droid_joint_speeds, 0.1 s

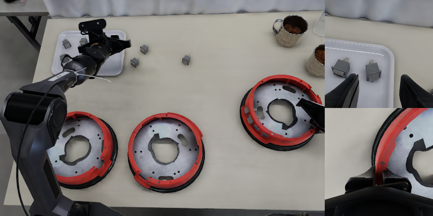R joints -16 103 -53 0 45 23, 282 -377 56, -3 -1 -100, 62 78 -3, 9. L joints -7 121 -73 -63 -7 52, 549 260 102, 78 4 -62, 10 -99 7, 43. Camera 0 1 853, 38 8 -92, 6 -100 -7

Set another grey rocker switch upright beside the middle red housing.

[0.00, 0.00, 0.00, 0.00, 0.00, 0.00, 1.00, 0.16, -0.01, 0.08, -0.06, -0.11, 0.00, 0.56]
